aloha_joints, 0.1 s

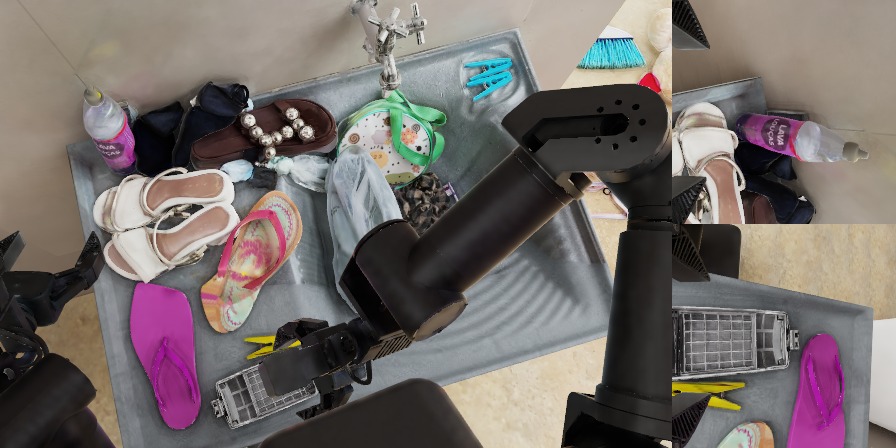R joints 74 -154 -52 -137 -87 26 -17, 186 61 70, -5 52 -85, 100 9 -1, 94. L joints -2 10 16 -136 -29 73 -61, 481 322 149, 78 -24 -58, -29 -96 1, 103. Camera 152 -2 1010, 26 -7 -96, -28 -96 0
[-0.041, 0.181, 0.285, -2.378, -0.500, 1.267, -1.064, 1.00, 1.300, -2.681, -0.914, -2.399, -1.519, 0.462, -0.296, 0.91]

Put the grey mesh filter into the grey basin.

[-0.041, 0.181, 0.285, -2.378, -0.500, 1.267, -1.064, 1.00, 1.305, -2.690, -0.919, -2.393, -1.524, 0.460, -0.297, 0.91]
